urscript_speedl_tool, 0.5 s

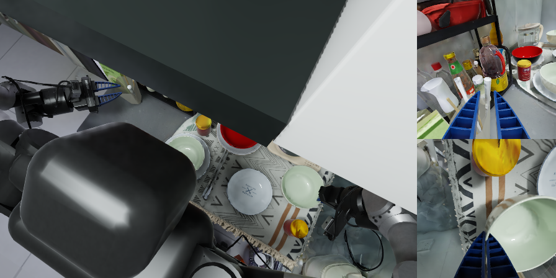R 379 860 54, -14 99 7, -86 -16 49, 2. L -312 761 410, 95 15 28, 25 20 -95, 21. Camera 963, 0 96 30, 100 0 0

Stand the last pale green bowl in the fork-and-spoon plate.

speedl(in_tool([0.019, 0.062, -0.029, 0.00, 0.00, 0.00]), a=5) # right
rq_move(255) # right
speedl(in_tool([0.000, 0.000, 0.000, 0.00, 0.00, 0.00]), a=5) # left
rq_move(199) # left
